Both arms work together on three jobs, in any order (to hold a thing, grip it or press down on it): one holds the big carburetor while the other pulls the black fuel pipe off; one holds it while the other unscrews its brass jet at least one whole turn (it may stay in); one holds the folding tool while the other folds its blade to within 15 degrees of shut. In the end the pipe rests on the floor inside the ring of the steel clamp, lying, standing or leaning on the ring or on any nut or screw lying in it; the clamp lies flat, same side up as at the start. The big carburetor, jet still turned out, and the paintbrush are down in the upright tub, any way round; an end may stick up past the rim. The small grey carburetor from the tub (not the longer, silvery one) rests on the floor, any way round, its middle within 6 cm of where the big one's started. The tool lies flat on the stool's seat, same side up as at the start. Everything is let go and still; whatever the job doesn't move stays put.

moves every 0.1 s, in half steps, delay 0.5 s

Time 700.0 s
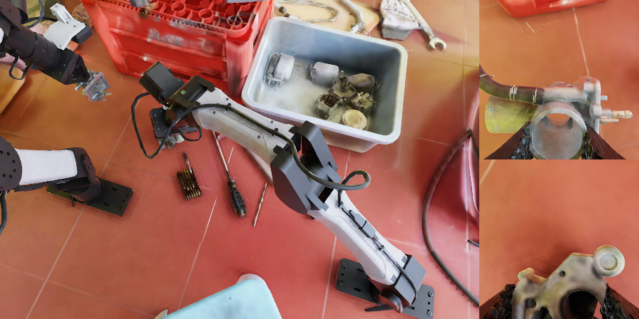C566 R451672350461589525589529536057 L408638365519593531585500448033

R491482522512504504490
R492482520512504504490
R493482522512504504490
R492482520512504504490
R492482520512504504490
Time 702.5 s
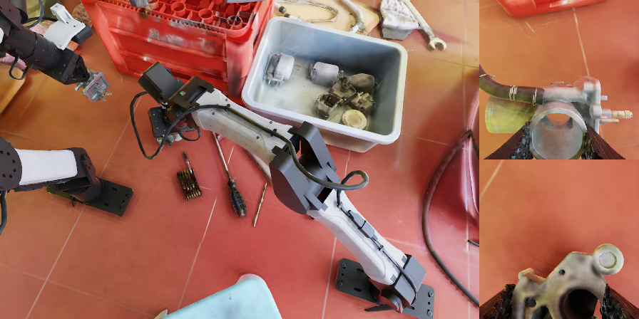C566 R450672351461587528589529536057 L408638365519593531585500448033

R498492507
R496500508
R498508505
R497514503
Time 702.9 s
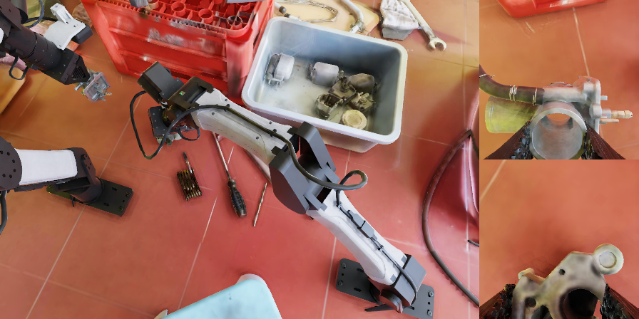C566 R450671352461587529589528535057 L408638365519593531585500448033

R498514501
R503512497
R508512493497498497526
R508512493497498497526
R508512493497500497523
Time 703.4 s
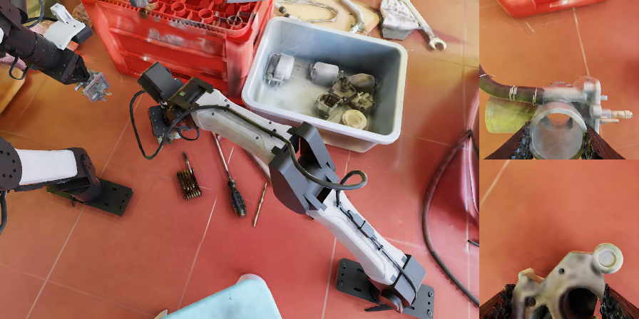C566 R450671353460586531589528535056 L408638365519593531585500448033

R508512493
R508512493
R508512491
R508512491
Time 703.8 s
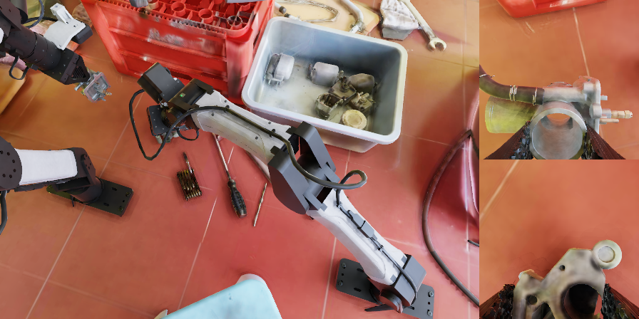C566 R449671354459585532589529536069 L408638365519593531585500448033

R508512491
R513488487
R518464483
R526436476
R532410470
R532402470
R538392462494506506460 L513500489495502498490
R548400448491512511460 L529500480492504496490
R549418445487514513468 L533500474490504497490
R542420443488520525488 L551500457484504495490
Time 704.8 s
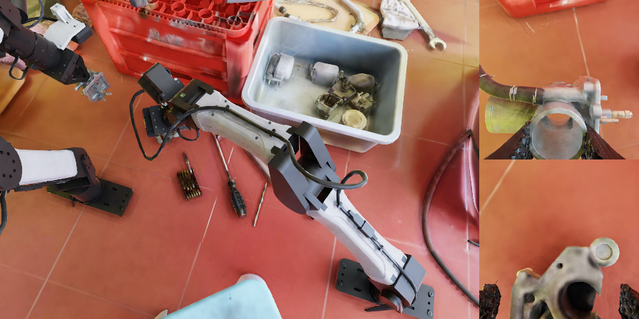C566 R449672353460586532589529536081 L408638365519593531585500448033

R534422440489526536494 L560504446477502493490
R541430427485530541500 L568506434472502493490
R534424427485532548500 L567506431468500494490
R529418431487534553500 L566506429468498494490
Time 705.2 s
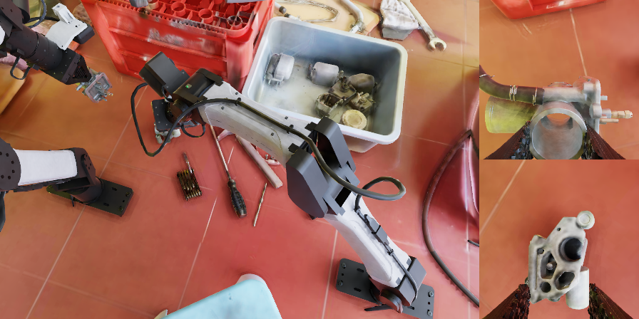C566 R456660348461587531590529531039 L409638365520593530584500446033

R529420431485534554500 L566506429466496495490
R531424430484534552500 L565504429467496496490
R531426430484534552500 L565502429467496496490
R534430427483534550500 L565500431469494496490
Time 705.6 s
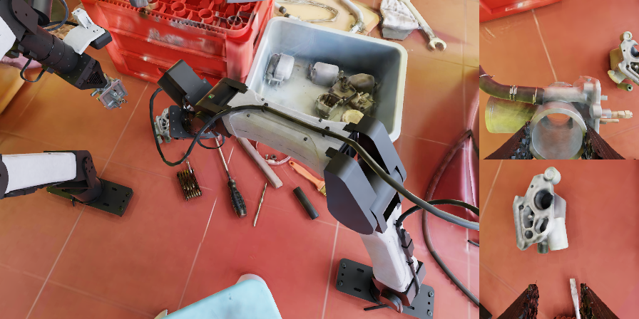C566 R464656340460586532591536518030 L419637360525594524580494440033

R538434426483536550500 L566500433466494495490
R541436429483536548500 L567500435466494495490
R547440433483538548500 L567500437467496496490
R550444436484540546500 L570498438467496496490
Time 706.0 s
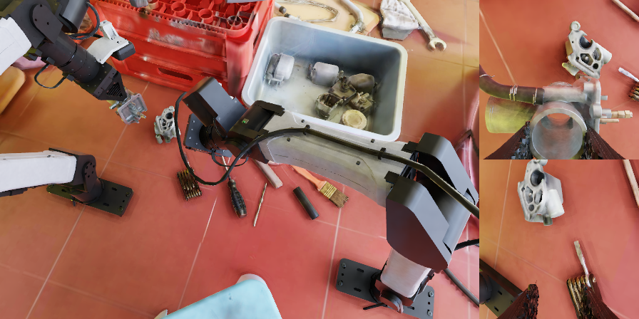C566 R473648329449578535583556496030 L433637350529595510575484436033

R553448438484540546500 L573496441467496496490
R555448437483540544500 L577494446469496496490
R554454441483540542500 L579490454473496495490
R542464462486532532500 L562484472482494491490
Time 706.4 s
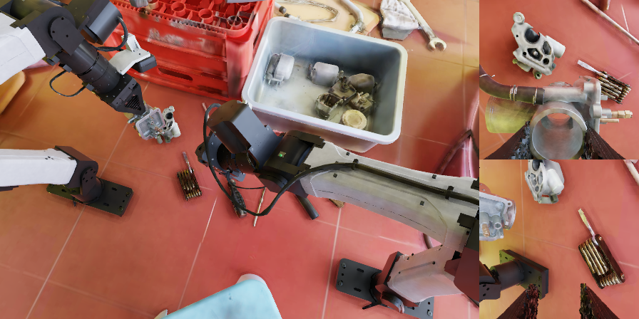C566 R479641317440570539568570478030 L444638340532595498572474436033

R529482480488528525500 L558482478484494491490
R520498491490524520500 L554482479487496492490
R515506488491520518500 L557484476485498493490
R513500489493516517500 L552484480487498494490
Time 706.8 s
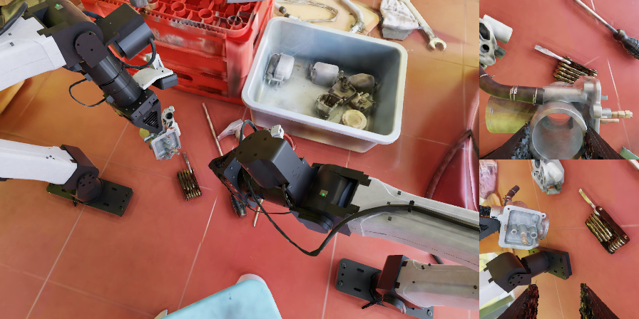C566 R486634305435561545548579461030 L454639330531593482570465438033

R506494498497512516500 L546484486489498493490
R503496503500508513500 L540484488491498492490
R500500506501504508500 L537484490492498494490
R499508504 L535484490492498494490
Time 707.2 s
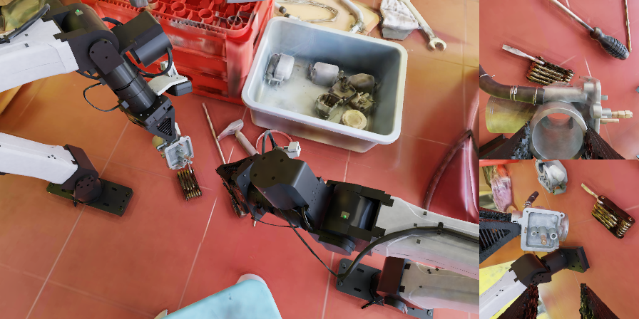C566 R489632302435557550533581451030 L461639325533591476569459440033

R498514507 L535486490492500494490
R496516508 L535486490492500494490
R498512507 L533484491492500494490
R501506504 L528484495494500496490
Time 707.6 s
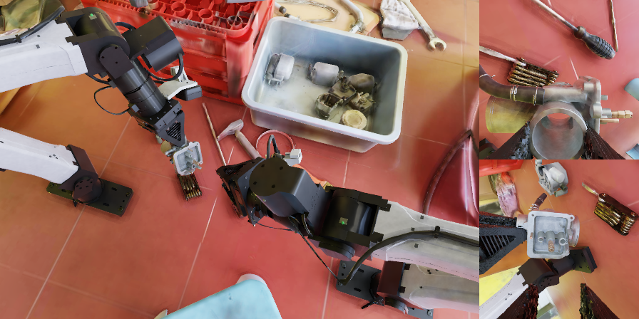C566 R489632302435554552526581448030 L465639322534590472568456441033

R504502501 L523484499494500496490
R506500500 L521484499496500495490
R506502500 L519486500
R506502500 L519486500
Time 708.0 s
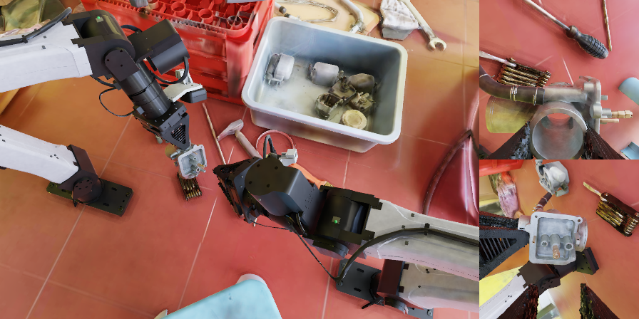C566 R487634302435554553526581448030 L468639321535589469567454442033

R508502499 L517486500
R508502499 L517486500
R508504499 L517486500
R508502499 L517486500
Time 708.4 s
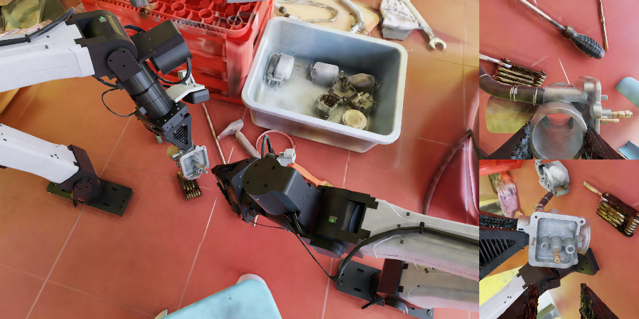C566 R486634303434554553525582448030 L469639320535588469567453443033

R508504499 L517486500
R508504499 L515488499
R508504499 L509494497
R508504499 L503498497
R508504499
R508504499
R508502497
R504496501
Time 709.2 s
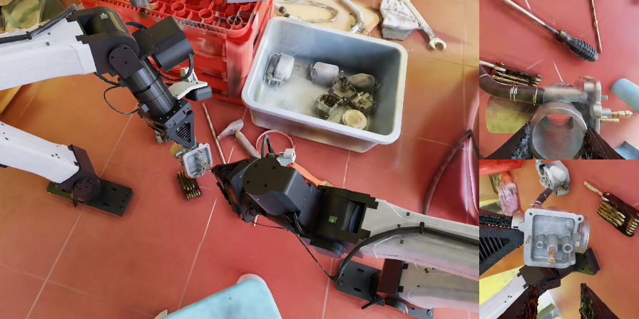C566 R486634303434554553525582448030 L470638321537587468566451443033

R504494501
R504492501
R504494501
R504494501
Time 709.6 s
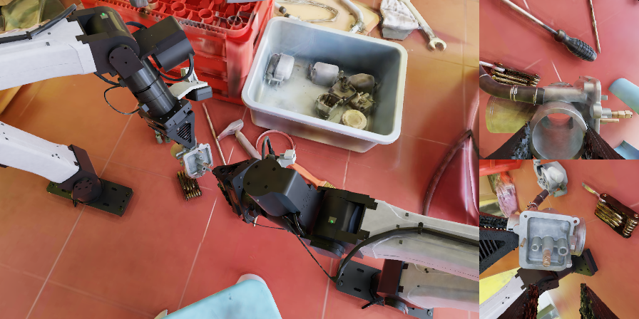C566 R487635303435554553526581448030 L471638320537587468566451443033

R504494499
R504494499
R504494501
R504494499
R504494499
R504494501
R504494501
R504494499
R497494510500502506500
R491496518498504507500
R490498520498504507500
R488504519498504505500
R484500516498502505500
R482496517498500507500
R484492514500500506500
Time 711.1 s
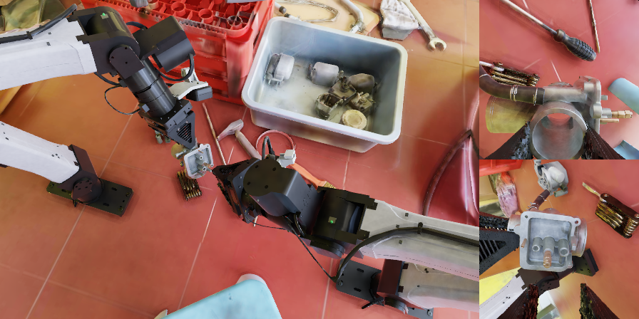C566 R487634303434553553525582448030 L471637320537587467566451443033

R481488513500498506500
R479488512500498506500
R479490513500498506500
R480484511500498506500
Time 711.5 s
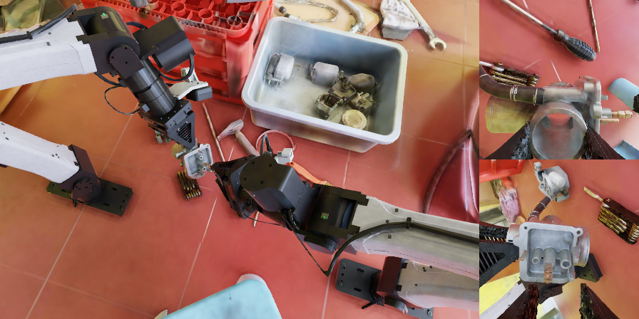C566 R486637305435554554523581447030 L471637320537587467566451443033

R484478508501498508500
R485476505501498508500
R487478505500498506500
R487480505500498506500
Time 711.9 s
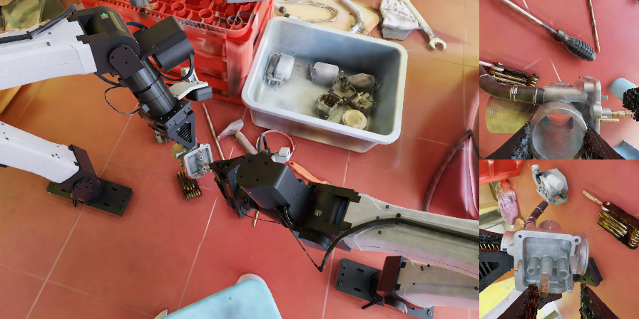C566 R485639307436554554523581446030 L471637320537587467566451443033

R487480505500498506500
R487480505500498506500
R487480505500498506500
R489480504
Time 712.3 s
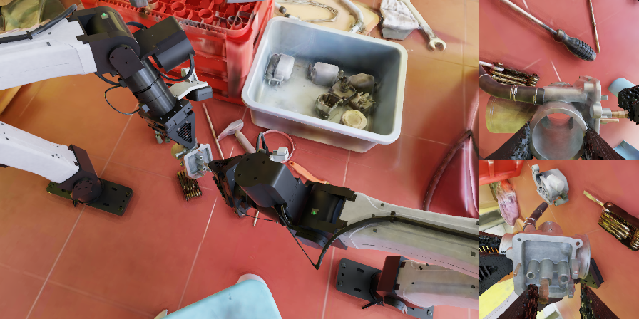C566 R484639308436554555522581446030 L471637320537587467566451443033

R491484503
R494490502
R496496501
R496496501
R496496501
R496494501
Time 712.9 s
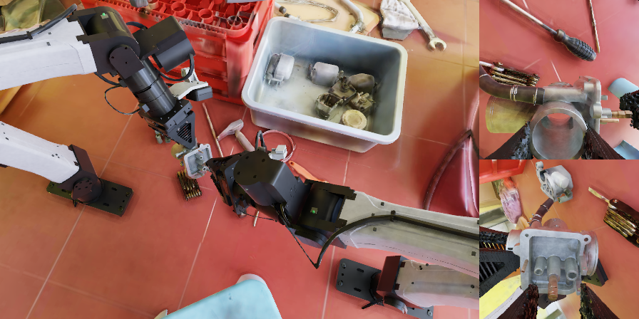C566 R483637308434552554521582447030 L471637320537587467566451443033

R498496501
R499496503
R499496503
R498496501
R498496501
R498496501
R498496501
R498496501
R498496501
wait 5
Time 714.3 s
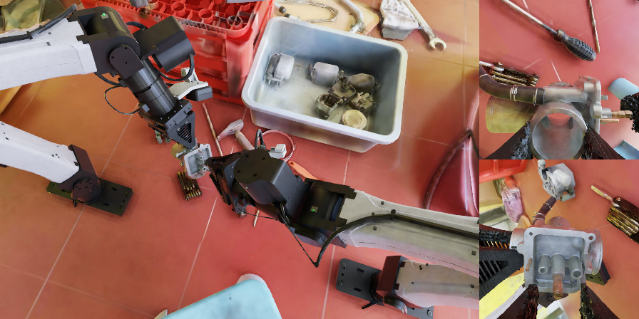C566 R483637308434552554521582447030 L471637320537587467566451443033

R500502500499500498470
R498502501499500498470
R498502501500500500489
R498500501500500500494
R498500501531478474494
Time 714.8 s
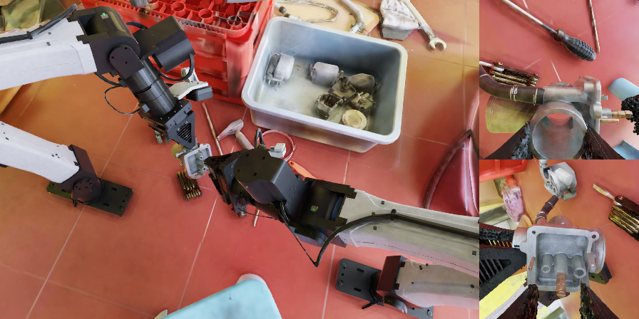C566 R482636308434552554520582447030 L471637320537587467566451443033

R499500503561456450494
R499500503586436430494
R498500501599426420494
R498500501606422413494
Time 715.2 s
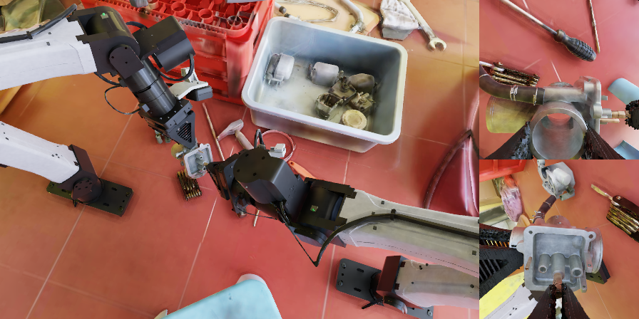C566 R482637308434552554521582446007 L471637320537587467566451443033

R498500501609418410494
R498498501611418409494
R498498501612416409494
R498498501612416409494
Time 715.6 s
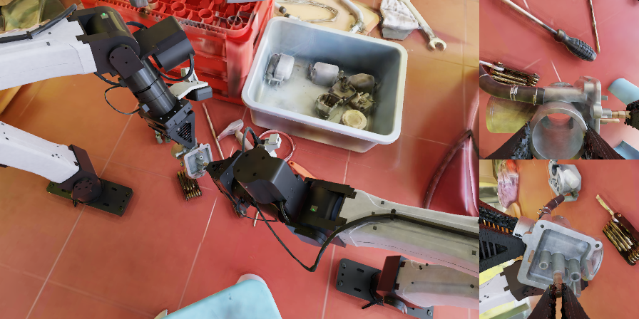C566 R482637308434552554546585474007 L471637320537587467567451444033

R498498501612416409494
R498498501612416409494
R496498501612416409494
R496498501612416409494
